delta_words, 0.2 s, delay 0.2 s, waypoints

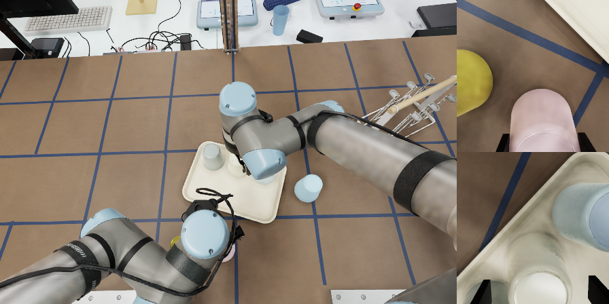R -4 723 305, 0 100 0, 47 0 -88, 88. L -59 729 47, 0 100 1, 88 0 47, 61. Camera 795, -5 91 42, 100 5 0

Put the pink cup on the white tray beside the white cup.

R right 50 up 70 near 20 tipaway 0 close 1 L right 10 up 70 away 40 tipaway 0 close 40
